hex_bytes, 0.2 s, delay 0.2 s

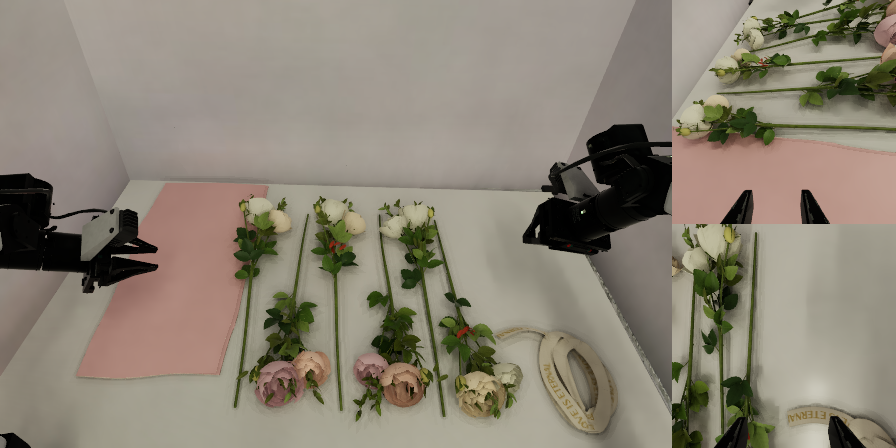R 353 506 535, -24 85 46, 96 27 0, 49. L -294 517 494, 81 47 36, 22 33 -92, 30. Camera 691, 1 66 75, 100 -1 0

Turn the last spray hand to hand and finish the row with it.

8017F67FF8108067FD776800800800800800800AA5
